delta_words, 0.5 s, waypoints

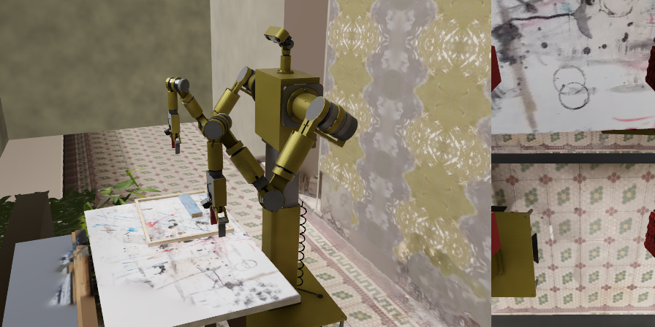R -357 700 2108, 0 100 2, -34 -2 94, 83. L -92 703 1278, 1 100 -1, -34 1 94, 83. Base. Camera 859, 0 34 94, 100 0 0

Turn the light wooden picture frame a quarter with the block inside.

R right 0 L right 0 B525501500
